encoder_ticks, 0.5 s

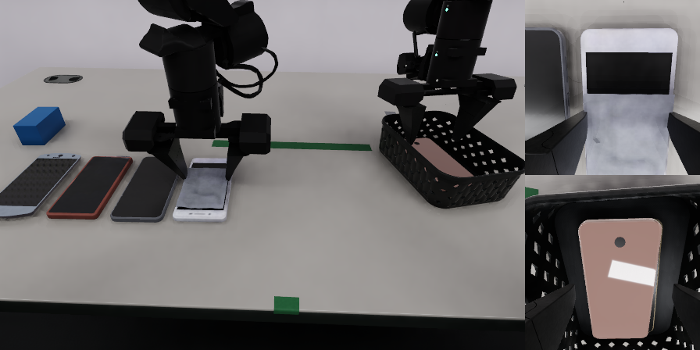R joints 10 128 85 -57 0 2, 357 -257 52, -14 -3 -99, 16 -99 1, 79. L joints -42 115 65 -31 -5 -40, 281 99 25, 11 0 -99, 0 -100 0, 63. Camera -100 10 302, 81 1 -59, 2 -100 1
2157,3506,3014,1402,2050,2067,79,1570,3361,2791,1693,1988,1588,63

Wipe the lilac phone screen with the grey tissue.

2157,3506,3014,1402,2050,2067,80,1621,3423,2889,1721,1952,1643,58
